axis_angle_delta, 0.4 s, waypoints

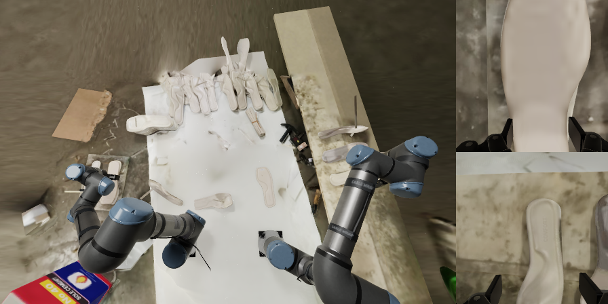R 368 -620 320, -18 -3 -98, 97 18 -18, 87. L 377 685 52, -1 6 -100, 7 100 6, 66. Camera 286 -2 1215, 21 0 -98, 0 -100 0

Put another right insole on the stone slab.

right gripper: 8.8
left position: -0.1 -0.1 -0.4; rotation: -0.98 0.20 -0.02 0.3; gripper: 2.7
